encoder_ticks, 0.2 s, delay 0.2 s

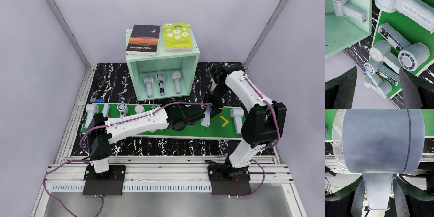R joints 10 101 88 -83 -14 24, 253 -199 162, -14 23 -96, -28 -94 -18, 37. L joints -69 107 96 -64 -41 15, 246 8 200, 68 5 -73, -71 -19 -68, 59. Camera -117 8 853, 51 1 -86, 1 -100 -1
2163,3195,3044,1109,1885,2324,37,1262,3265,3145,1316,1586,2220,59

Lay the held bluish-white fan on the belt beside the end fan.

2107,3146,2979,1196,2000,2194,0,1313,3283,3168,1373,1636,2085,58
